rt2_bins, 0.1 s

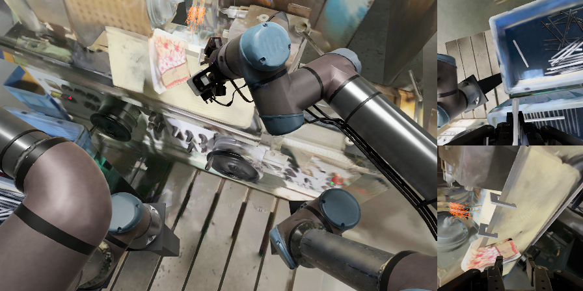R 324 58 451, 53 37 -76, -80 -7 -60, 36. L 76 632 394, 0 -27 -96, 51 83 -23, 8. Camera -180 31 998, 46 0 -89, -2 -100 -1

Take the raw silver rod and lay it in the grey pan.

0 127 129 128 128 128 129 149 146 114 129 124 132 118 255
